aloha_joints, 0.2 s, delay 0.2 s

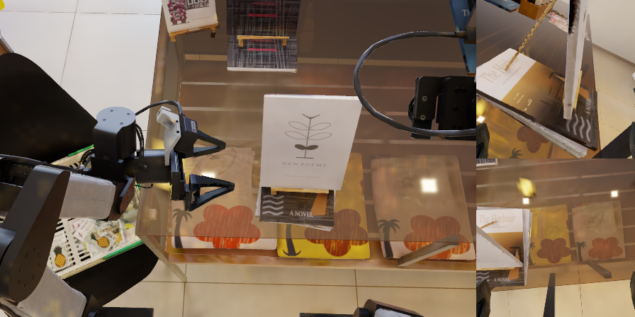R joints -13 76 98 -85 -5 -11, 268 -277 322, 47 -2 -88, -2 -100 1, 98. L joints -11 100 26 44 69 4, 271 17 104, 13 -98 -18, -90 -19 40, 98. Camera 6 -12 792, 37 0 -93, 3 -100 1
[-0.199, 1.740, 0.449, 0.771, 1.200, 0.077, 1.00, -0.229, 1.331, 1.719, -1.480, -0.087, -0.192, 1.00]

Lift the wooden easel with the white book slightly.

[-0.205, 1.734, 0.449, 0.766, 1.223, 0.087, 1.00, -0.229, 1.331, 1.719, -1.480, -0.087, -0.192, 1.00]
